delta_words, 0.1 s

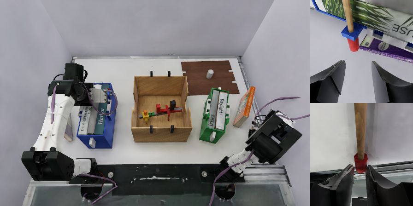R 480 920 259, -5 98 -17, 95 -1 -30, 18. L -357 713 463, -18 87 45, 1 46 -89, 45. Camera 944, 0 86 51, 100 0 0

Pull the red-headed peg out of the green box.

R right 0 tipaway 0 close 18 L left 1 up 6 away 5 tipaway 1 close 1
